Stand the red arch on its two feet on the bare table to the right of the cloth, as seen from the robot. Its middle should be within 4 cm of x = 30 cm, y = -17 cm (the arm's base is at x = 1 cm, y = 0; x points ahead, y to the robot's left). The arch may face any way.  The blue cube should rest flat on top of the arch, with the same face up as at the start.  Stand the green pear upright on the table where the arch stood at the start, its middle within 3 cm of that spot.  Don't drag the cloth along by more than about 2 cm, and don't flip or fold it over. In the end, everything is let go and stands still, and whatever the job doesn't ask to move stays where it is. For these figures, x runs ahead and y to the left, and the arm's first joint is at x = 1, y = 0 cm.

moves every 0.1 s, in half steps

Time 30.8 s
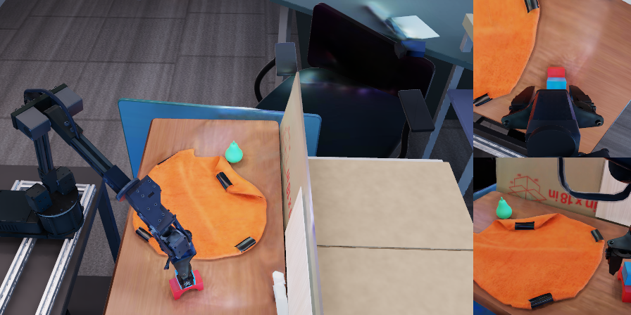C544 R476691375514599509461497592051

R517442544499492490500
R515466565503490492500
R519480580505488491500
R517488587505486491500
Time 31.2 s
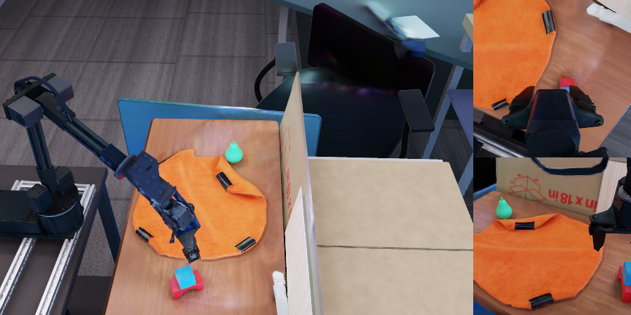C544 R479685386519598511456498590051

R513490563503490494500
R515492561501490494500
R516494571503490492500
R517496585505486491500
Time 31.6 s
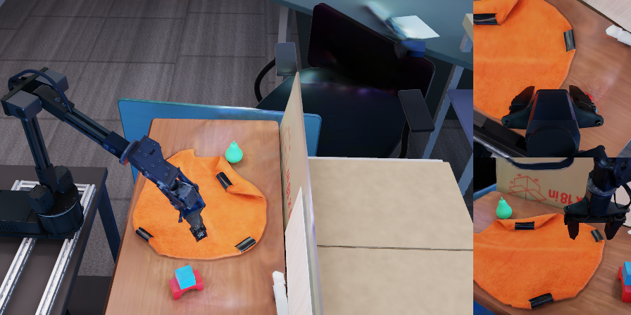C544 R481684397522596515452498588051

R513494563503488494500
R511494565503488494500
R514496571503490492500
R515496585505488491500
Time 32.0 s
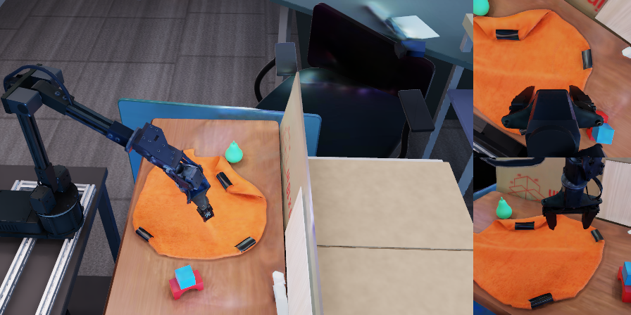C544 R484685409526595519447498585051

R511494563503490494500
R511494563503488494500
R514496571503488492500
R515496587505486489500
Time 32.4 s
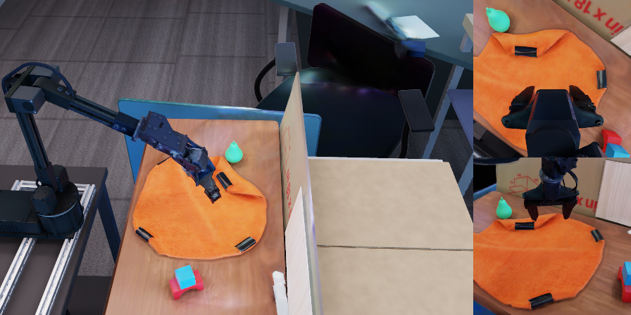C544 R487684421529593522442498582051

R507496566503490494500
R507498566504490496500
R510498573505488493500
R511500587505486491500
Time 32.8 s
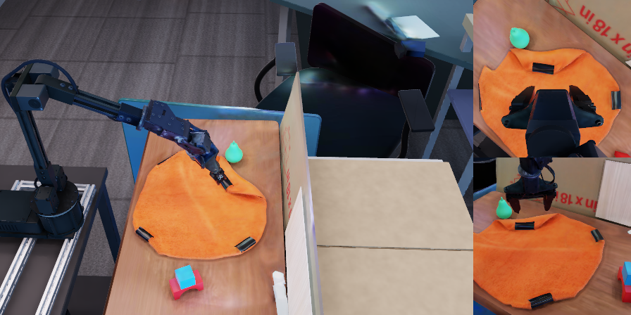C544 R489684433533591527438499579051

R509498565503490494500
R509500563504488496500
R513504563504490496500
R511504565504490496500
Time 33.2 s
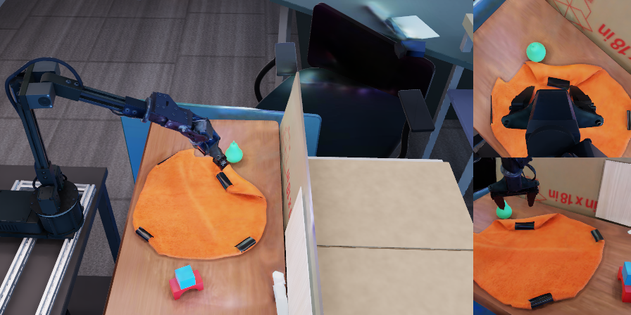C544 R490685443534589530434499575051

R510500557503490494500
R509498547504492496500
R510502537504494496500
R509504531502494496500
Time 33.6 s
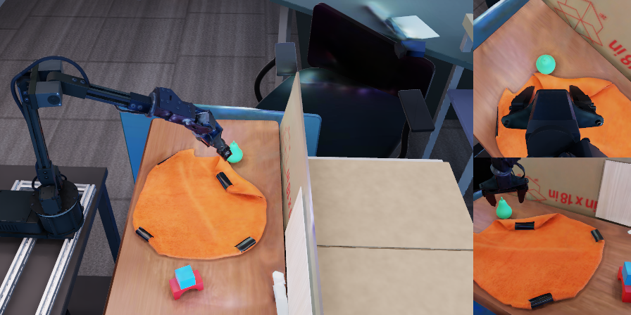C544 R491686450535588533432500573051

R509506525
R510502523
R508502521502496498500
R508502521
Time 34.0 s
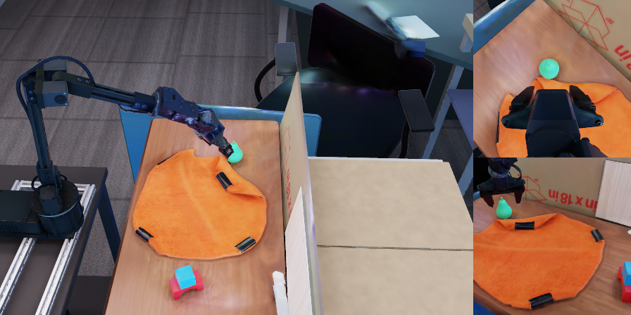C544 R492687453535587534431500572051

R508502521
R508500517
R505498512
R503496510
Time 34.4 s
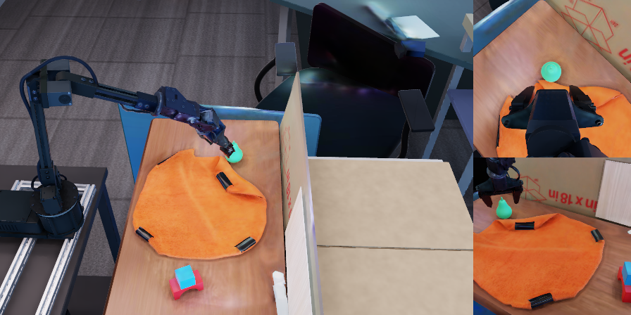C544 R493688455535587535430500571051

R505494508
R505494508
R505496506
R503498506
hold
